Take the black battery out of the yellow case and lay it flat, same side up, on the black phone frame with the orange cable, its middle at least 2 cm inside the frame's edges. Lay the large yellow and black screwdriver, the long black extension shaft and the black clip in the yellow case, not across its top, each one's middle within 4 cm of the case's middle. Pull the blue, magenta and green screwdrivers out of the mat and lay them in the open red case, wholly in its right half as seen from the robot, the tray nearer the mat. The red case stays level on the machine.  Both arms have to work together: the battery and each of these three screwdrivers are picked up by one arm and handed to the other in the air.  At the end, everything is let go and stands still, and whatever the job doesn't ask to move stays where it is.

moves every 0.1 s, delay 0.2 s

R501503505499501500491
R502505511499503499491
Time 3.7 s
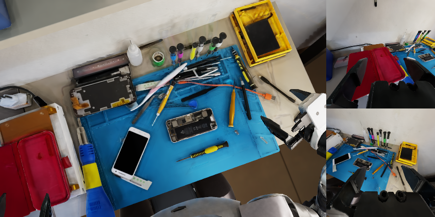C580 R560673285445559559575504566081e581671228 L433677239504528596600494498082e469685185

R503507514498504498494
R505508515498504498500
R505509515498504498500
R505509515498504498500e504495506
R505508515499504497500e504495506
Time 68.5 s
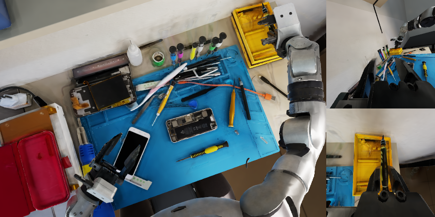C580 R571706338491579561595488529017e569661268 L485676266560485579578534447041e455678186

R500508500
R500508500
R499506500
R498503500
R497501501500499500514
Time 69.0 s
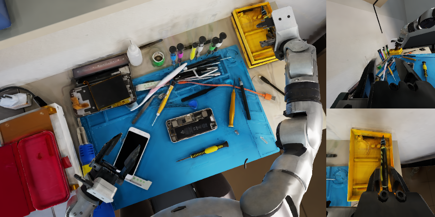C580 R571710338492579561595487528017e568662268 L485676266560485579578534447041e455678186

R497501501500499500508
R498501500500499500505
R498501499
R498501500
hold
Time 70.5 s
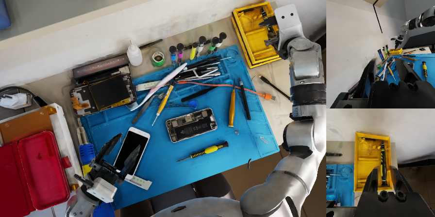C580 R572704337493579561594486530025e571660266 L485676266560485579578534447041e455678186

R502493487500495503530
R502495486500494503519
R502494487501494503500
R502492488501494503500
R502493488501494503500
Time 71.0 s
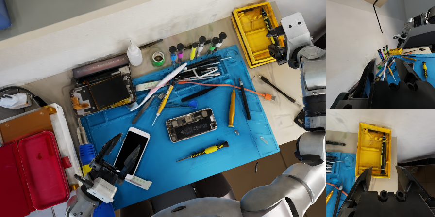C580 R574703330487581557592488538054e577659261 L485676266560485579578534447041e455678186

R502493488501494503500
R502493488501494502500
R503492488501494502500
R503492489501494502500
R504493488501495503500
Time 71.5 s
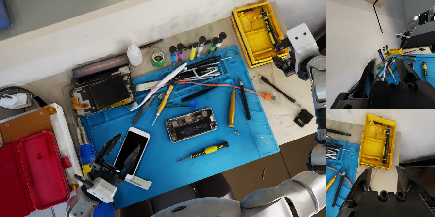C580 R576703323481582554588490546054e582658255 L485676266560485579578534447041e455678186

R504493488501495503500
R504493488501495502500
R504492489501494502500
R504492489501494502500
R505492488501494502500
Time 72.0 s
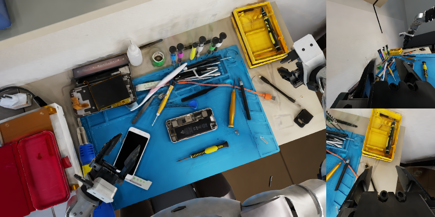C580 R578703316475583550584493554054e585656250 L485676266560485579578534447041e455678186

R504493488501495502500
R504492488501495502500e504499488
R504492489502495502500
R507492489502495501500
R508494488501495501500
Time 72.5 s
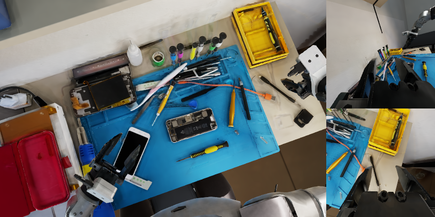C580 R580702309469583546579496561054e587654245 L485676266560485579578534447041e455678186

R507494487501495501500
R508495487501495501500
R508495487501495500500
R507496488501495501500
R509498486500497500500
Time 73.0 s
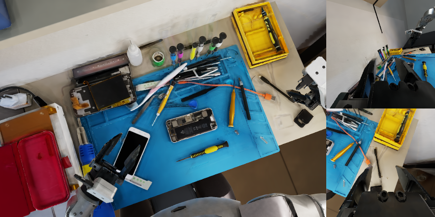C580 R582702303463583542574498568054e589653240 L485676266560485579578534447041e455678186

R509498487501497501500
R508499486501497500500
R508499487501497501500
R509500486500498500500
R508501487501498500500
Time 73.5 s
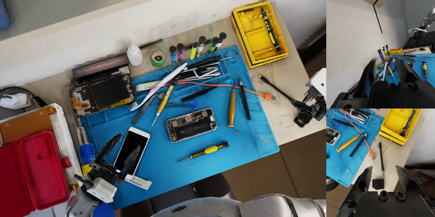C580 R584702296460583539569500573054e590653236 L485676266560485579578534447041e455678186

R509502486500498500500
R507500491
R508500492
R508501491
R508502490500500500500
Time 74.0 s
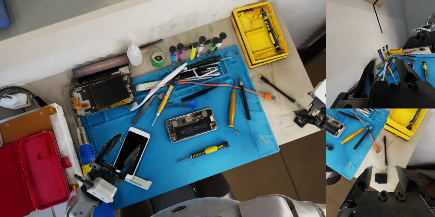C580 R585704291457583536565500576054e590653232 L485676266560485578578534447041e455678186

R508501491
R508501491
R507501491
R507501492500500499500
R506500495
